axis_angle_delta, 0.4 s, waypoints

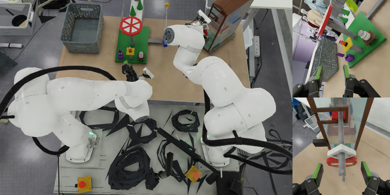R 533 -273 219, 54 -61 -58, -75 -66 -1, 76. L 353 127 153, 95 26 -19, -4 -50 -87, 42. Camera -239 24 1178, 37 0 -93, 3 -100 1

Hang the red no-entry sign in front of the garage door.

right position: -1.9 2.2 2.0; rotation: -0.39 -0.40 -0.83 0.1; gripper: 7.5
left position: 0.0 0.0 0.0; rotation: -0.78 0.24 -0.58 0.1; gripper: 4.3
